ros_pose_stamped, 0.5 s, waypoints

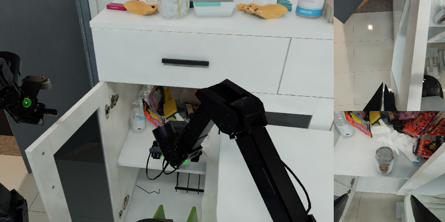R 439 -23 -87, 79 -1 -61, -1 -100 1, 88. L 284 349 120, 50 -4 -86, -11 -99 -1, 3. Camera -338 -70 609, 82 9 -56, 11 -99 0
right_pose: {position: {x: 0.4386, y: -0.0230, z: -0.0871}, orientation: {x: 0.897, y: -0.002, z: 0.442, w: 0.004}}
right_gripper: {position: 0.0876}
left_pose: {position: {x: 0.2835, y: 0.3491, z: 0.1200}, orientation: {x: 0.964, y: -0.054, z: 0.260, w: 0.008}}
left_gripper: {position: 0.0027}

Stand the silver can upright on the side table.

right_pose: {position: {x: 0.5015, y: -0.0194, z: -0.1678}, orientation: {x: 0.894, y: -0.013, z: 0.447, w: 0.008}}
right_gripper: {position: 0.0878}
left_pose: {position: {x: 0.2850, y: 0.3539, z: 0.0923}, orientation: {x: 0.965, y: -0.061, z: 0.253, w: 0.019}}
